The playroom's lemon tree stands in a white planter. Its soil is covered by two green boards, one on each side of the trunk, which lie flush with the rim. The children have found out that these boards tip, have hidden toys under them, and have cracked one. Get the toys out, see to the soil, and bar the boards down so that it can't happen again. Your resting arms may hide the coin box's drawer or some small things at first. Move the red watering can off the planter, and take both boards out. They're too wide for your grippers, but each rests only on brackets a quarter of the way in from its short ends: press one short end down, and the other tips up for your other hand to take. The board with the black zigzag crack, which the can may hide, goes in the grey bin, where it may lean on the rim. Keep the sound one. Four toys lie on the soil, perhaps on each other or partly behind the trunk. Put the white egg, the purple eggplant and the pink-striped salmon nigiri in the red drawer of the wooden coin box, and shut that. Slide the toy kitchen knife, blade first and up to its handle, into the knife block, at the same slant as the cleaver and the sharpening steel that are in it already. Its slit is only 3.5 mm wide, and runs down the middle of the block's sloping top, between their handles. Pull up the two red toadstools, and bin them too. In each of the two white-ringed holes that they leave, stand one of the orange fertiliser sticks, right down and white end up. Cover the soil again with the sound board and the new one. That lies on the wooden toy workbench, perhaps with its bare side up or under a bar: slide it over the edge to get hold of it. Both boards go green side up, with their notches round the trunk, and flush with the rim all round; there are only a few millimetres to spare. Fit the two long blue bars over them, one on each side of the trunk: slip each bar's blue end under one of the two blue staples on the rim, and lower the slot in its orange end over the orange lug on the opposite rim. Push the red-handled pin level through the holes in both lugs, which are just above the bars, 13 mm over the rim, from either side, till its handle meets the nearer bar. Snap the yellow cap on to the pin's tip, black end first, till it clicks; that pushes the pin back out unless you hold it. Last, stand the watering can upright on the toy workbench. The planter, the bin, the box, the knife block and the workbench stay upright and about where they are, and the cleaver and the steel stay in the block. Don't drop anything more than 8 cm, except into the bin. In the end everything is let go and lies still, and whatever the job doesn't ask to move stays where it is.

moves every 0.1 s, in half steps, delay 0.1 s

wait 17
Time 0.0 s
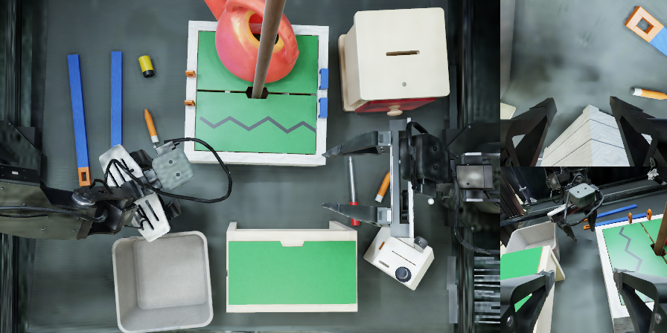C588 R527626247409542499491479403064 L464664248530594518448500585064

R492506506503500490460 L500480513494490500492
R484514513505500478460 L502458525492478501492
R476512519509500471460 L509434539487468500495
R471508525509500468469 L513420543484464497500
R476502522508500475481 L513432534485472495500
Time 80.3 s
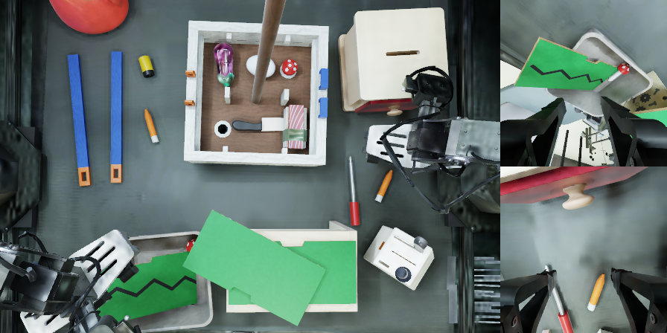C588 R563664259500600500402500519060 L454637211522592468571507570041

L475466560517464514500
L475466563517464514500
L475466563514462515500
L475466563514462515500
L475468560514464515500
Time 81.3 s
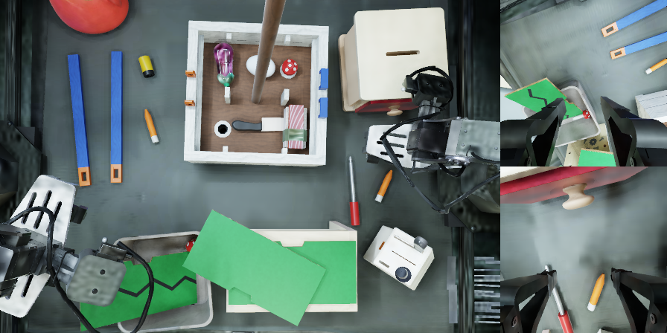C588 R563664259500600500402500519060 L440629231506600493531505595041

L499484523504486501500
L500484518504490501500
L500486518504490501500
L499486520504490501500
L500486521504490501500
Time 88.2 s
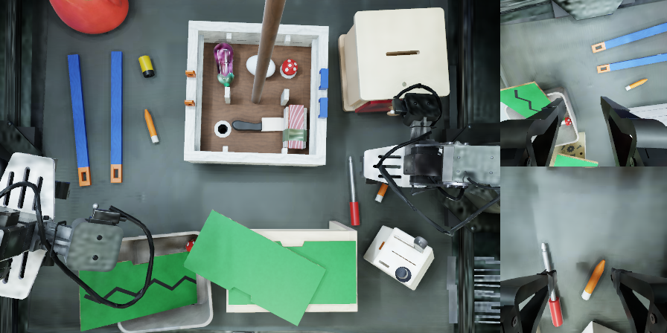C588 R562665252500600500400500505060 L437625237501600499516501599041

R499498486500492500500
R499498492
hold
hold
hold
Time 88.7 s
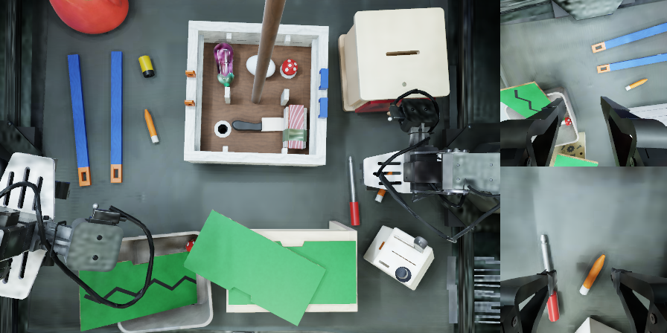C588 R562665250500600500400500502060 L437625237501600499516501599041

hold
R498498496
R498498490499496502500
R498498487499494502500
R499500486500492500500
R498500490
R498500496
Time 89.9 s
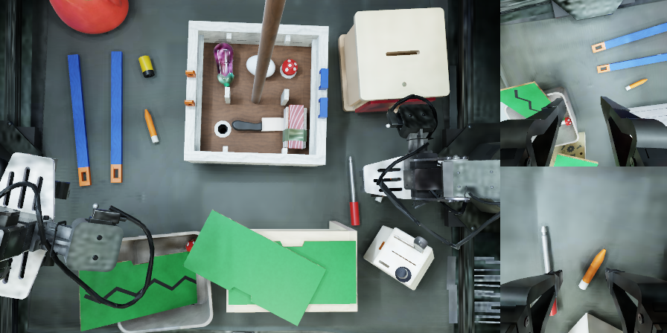C588 R562665248500600500400500499037 L437625237501600499516501599041

R497500547500524500473
R498500546500524500487
R497498547500524500500
R496498544500522503500
R496496539500520503500
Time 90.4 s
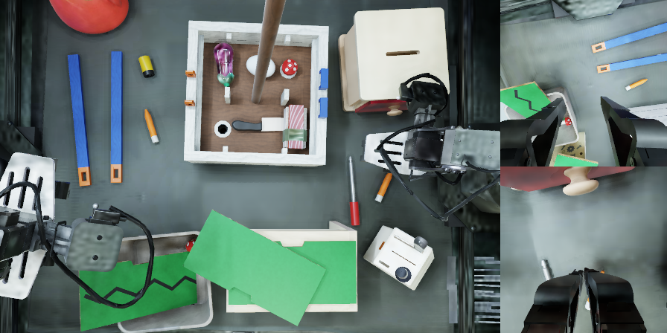C588 R563666258501600500401501517000 L437625237501600499516501599041

R498496533499516502500
R496496520499510502500
R496498517500510500500
R496498517502510501500
R497498521502512501500
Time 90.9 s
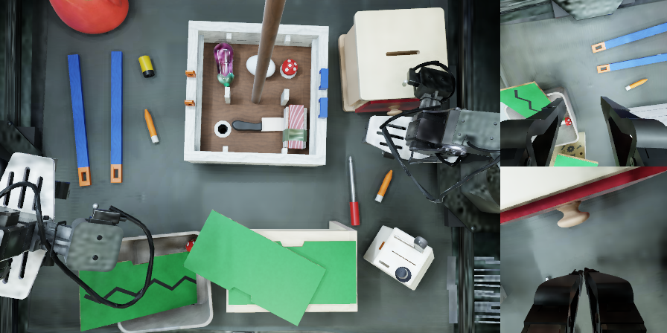C588 R564666263501600500403501525000 L437625237501600499516501599041

R498496524500512503500
R498496524500512503500
R497498519499510502500
R494496510
R493498508
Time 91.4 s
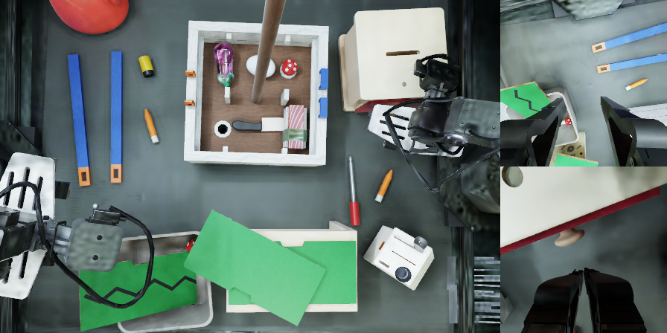C588 R564666266500600500405500532000 L437625237501600499516501599041

R495498506
R495498506
R492496506
R495496506
R495496506
R493496505
R495498506
R493496505
R493496505
R493496505
R493496505
R495496509
R498498509500504500500
R501500511500506500500
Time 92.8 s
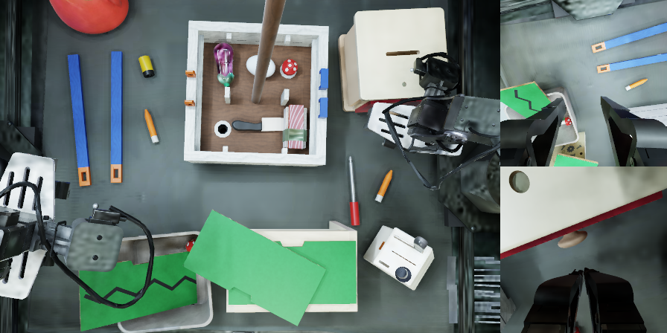C588 R564665267500600500405500533000 L437625237501600499516501599041

R502500510
R499498507
R499500504
hold
hold
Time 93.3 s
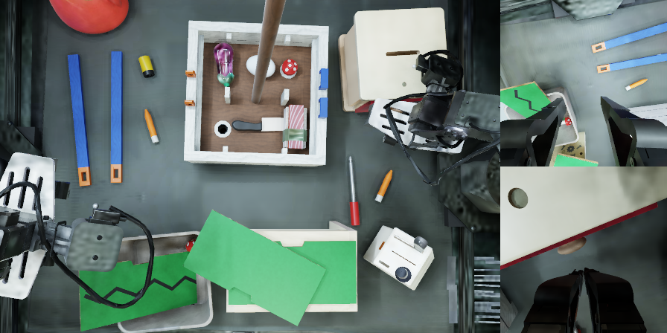C588 R564665268500600500406500535000 L437625237501600499516501599041

hold
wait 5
R502500501500502500500
R503500505500504500500
R503500508
R503500508500506500500
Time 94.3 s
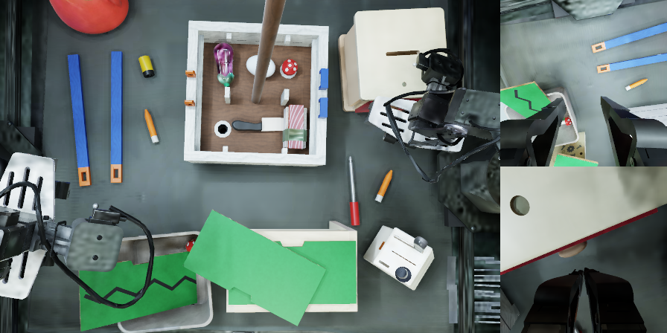C588 R564665269500600500407500536000 L437625237501600499516501599041

R502500504
hold
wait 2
R500500503
R500500506502504501500
R503500508
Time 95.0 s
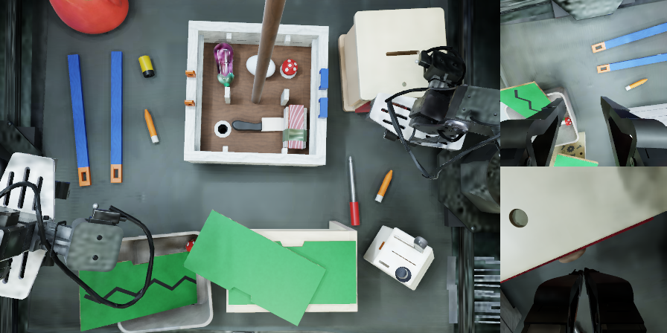C588 R565665270500600500407500537000 L437625237501600499516501599041

R505500507500504500500
R506500505
hold
hold
hold
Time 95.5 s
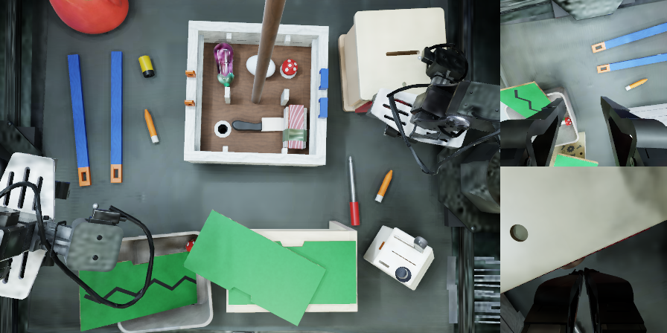C588 R565665271500600500408500540000 L437625237501600499516501599041

hold
R503500503501502498500
R505500504
R505500507500504500500
R503500508500506500500
R503500505
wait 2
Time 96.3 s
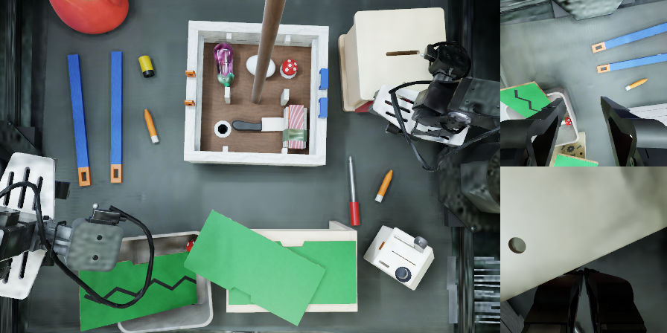C588 R566665272500600500409500542000 L437625237501600499516501599041

hold
R502500501
R502500504500504500500
R503500508
R503500508500506500500
R503500505
R502500504
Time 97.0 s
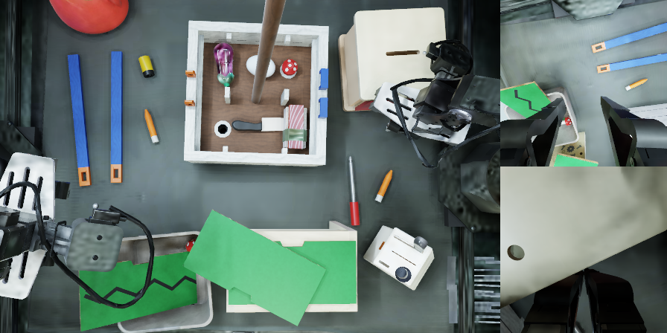C588 R566665273500600500410500543000 L437625237501600499516501599041

R502500504
R502500504
R502500504
R502500504
R502500504
R502500504
R502500504
R502500504
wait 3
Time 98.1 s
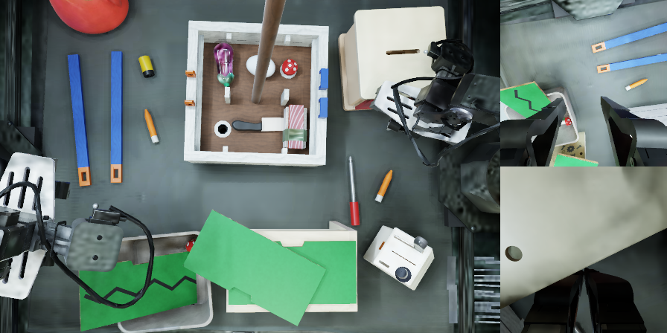C588 R566665273500600500410500544000 L437625237501600499516501599041

hold
R500500503
R503500505500504500500
R502500507
R503500508500504500500
R502500504
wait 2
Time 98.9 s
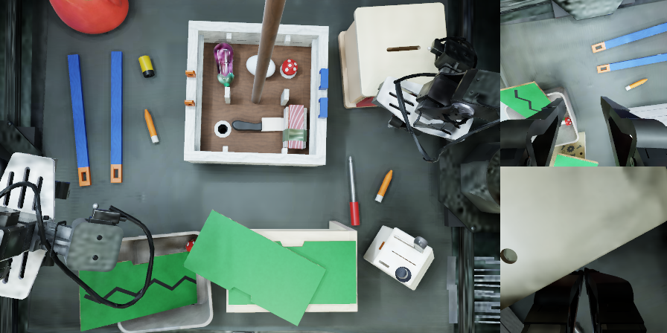C588 R567665275500600500412500547000 L437625237501600499516501599041

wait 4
R497500497
R494500492500496500500
R497500492
R495500493
R495500493
R495500493
R495500493
R495500493
R495500493
R495500493
R495500493
R495500493
R495500493
R495500493
R498500493
R498500496
hold
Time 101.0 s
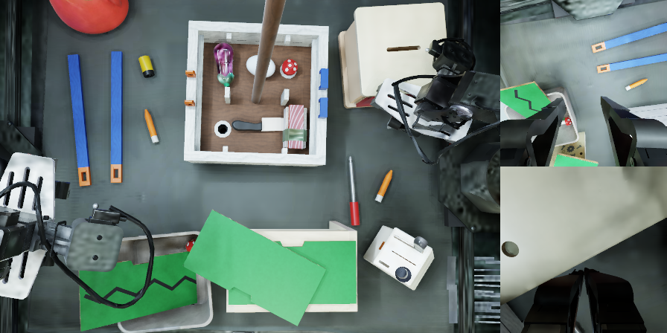C588 R566665274500600500411500545000 L437625237501600499516501599041

R497500495500496500500
R495500488500494500500
R495500490
R498500496
hold
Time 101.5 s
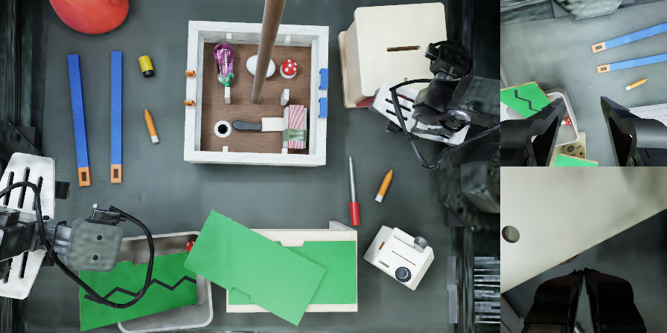C588 R566665273500600500410500543000 L437625237501600499516501599041

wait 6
R495500488500492500500
R491500477500486500500
R488500468500482500500
R488500468500482500500
R492500472500484500500
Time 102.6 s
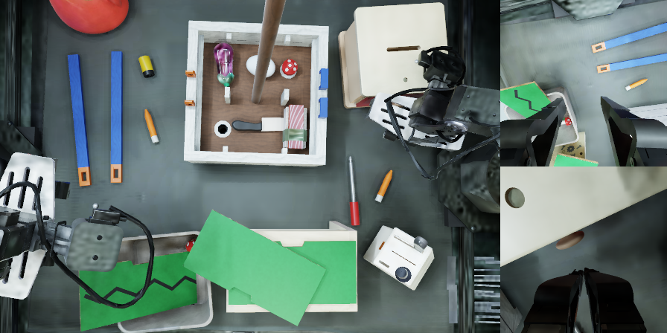C588 R564665269500600500407500536000 L437625237501600499516501599041

R496500483500490500500
R496500486500492500500
R497500485500492500500
R497500482500490500500
R497500482500490500500
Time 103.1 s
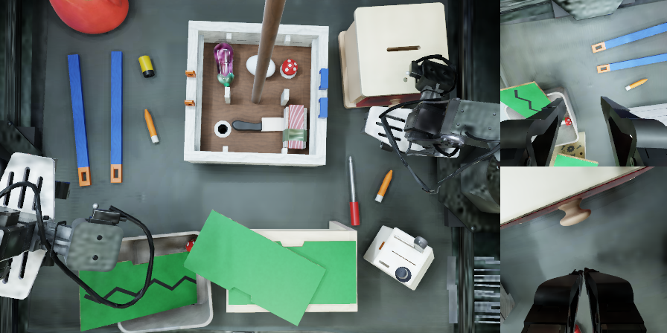C588 R563665265500600500404500529000 L437625237501600499516501599041

R497500482500490500500
R498500487500494500500
R501500493
hold
hold
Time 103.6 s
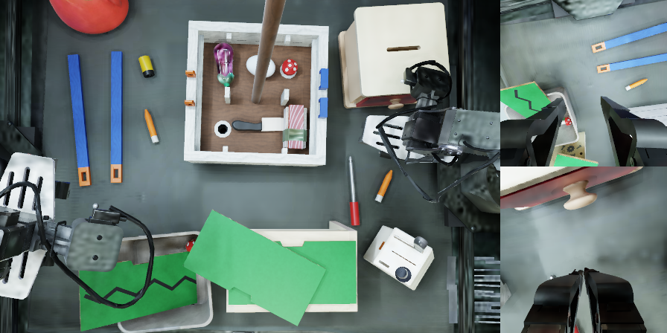C588 R562665262500600500403500525000 L437625237501600499516501599041

hold
R501470496502500501514
R502440494500500500510
R500410494502498501507
R497396495
R497390495
R498388493
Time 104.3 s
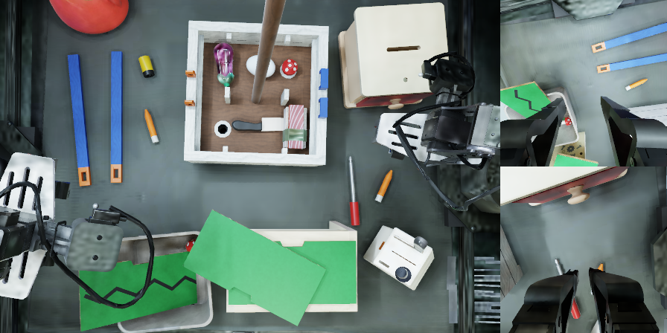C588 R563650261500600500403500524011 L437625237501600499516501599041

R498390490497496500500
R499392486496490499500
R500420479493476499500
R501448472489462498500
R502478470487458497500
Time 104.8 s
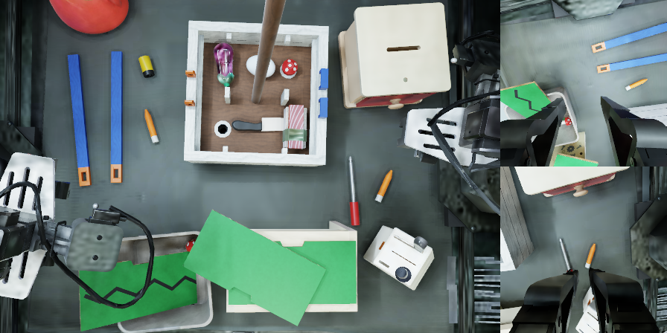C588 R563629258502600497401502515011 L437625237501600499516501599041

R500492469487458497500
R500502469486456498500
R500506469484456497500
R502506470484458500500
R503506469484458500500
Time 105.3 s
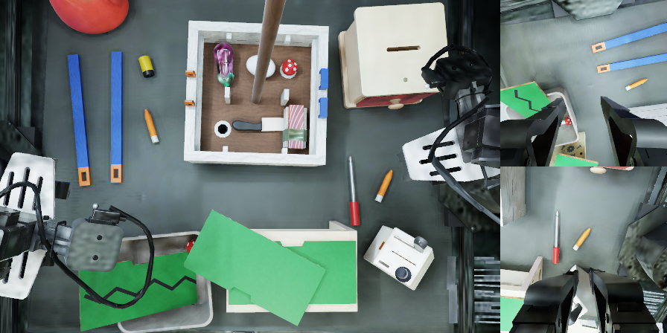C588 R564628251506599488402504481011 L437625237501600499516501599041

R505508470483458498500
R506508468483456498500
R509510468482458500500
R510510469482458500500
R510510469480458502500
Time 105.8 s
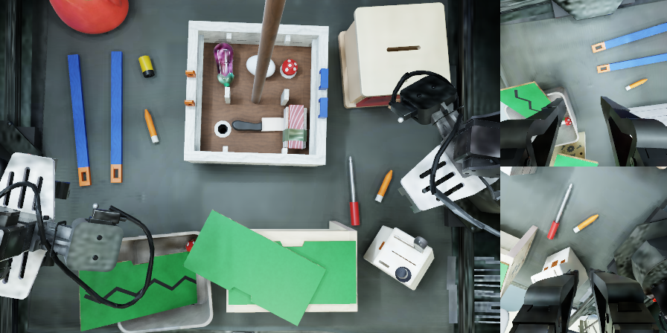C588 R565629245510597479414498450011 L437625237501600499516501599041

R512510468480458502500
R512510468480458502500
R512508468480458502500
R513508469479458503500
R512506471479460503500
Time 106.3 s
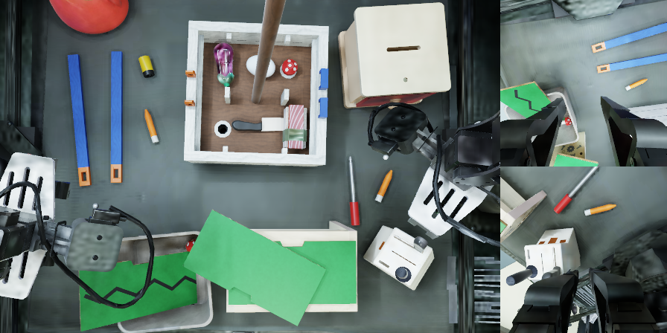C588 R566630238515594470435487425011 L437625237501600499516501599041

R510506469478460505500
R510506469478460505500
R513506469476460506500
R513504469476462506500
R513504469475462508500
